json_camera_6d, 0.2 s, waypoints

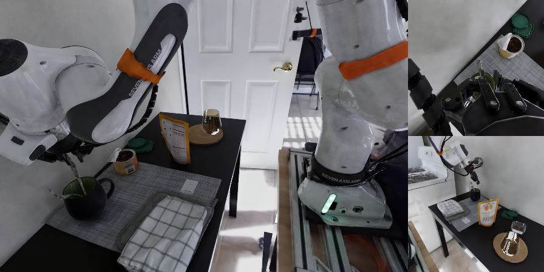R -351 62 571, -23 49 84, 90 -22 37, 26. Camera 534, -4 -84 -54
{"arm": {"position": [-0.351, 0.062, 0.571], "rotation": [-0.366, -0.845, 0.391, 0.903, -0.220, 0.369], "gripper": 0.026}}

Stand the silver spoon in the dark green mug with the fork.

{"arm": {"position": [-0.318, 0.017, 0.529], "rotation": [-0.389, -0.829, 0.403, 0.900, -0.248, 0.359], "gripper": 0.026}}
